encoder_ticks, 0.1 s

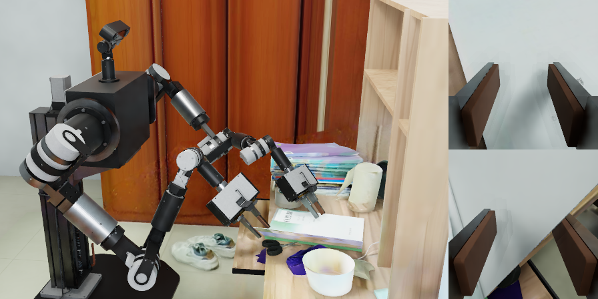R joints 136 -93 -105 -111 -12 112 49, 631 -295 86, 72 -15 -68, -51 -77 -37, 35. L joints -138 -109 150 -62 -7 62 -37, 796 -38 28, 62 -36 -69, -50 -86 0, 30. Torso joints 440. Base. Camera 768 -1684 843, -16 92 -34, 98 18 0
3590,992,854,790,1908,3323,2607,35,481,812,3754,1348,1970,2752,1628,30,440,0,0,2048

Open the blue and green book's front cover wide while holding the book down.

3591,994,864,805,1916,3331,2634,47,481,812,3754,1348,1970,2752,1628,30,440,0,0,2048
